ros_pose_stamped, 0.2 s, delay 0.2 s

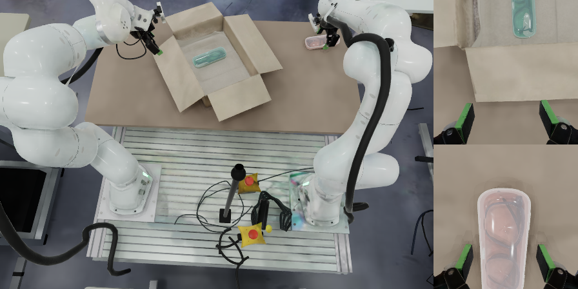R 683 -425 14, -2 10 -100, 97 24 0, 87. L 492 312 160, 18 -32 -93, -87 -49 0, 87. Camera -277 25 1095, 35 2 -94, 6 -100 0
right_pose: {position: {x: 0.6833, y: -0.4254, z: 0.0144}, orientation: {x: -0.614, y: -0.787, z: -0.030, w: 0.039}}
right_gripper: {position: 0.0870}
left_pose: {position: {x: 0.4919, y: 0.3122, z: 0.1597}, orientation: {x: 0.846, y: -0.498, z: 0.164, w: 0.095}}
left_gripper: {position: 0.0870}

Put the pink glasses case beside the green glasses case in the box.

right_pose: {position: {x: 0.6831, y: -0.4254, z: 0.0127}, orientation: {x: -0.617, y: -0.785, z: -0.030, w: 0.039}}
right_gripper: {position: 0.0337}
left_pose: {position: {x: 0.4920, y: 0.3120, z: 0.1595}, orientation: {x: 0.846, y: -0.498, z: 0.164, w: 0.095}}
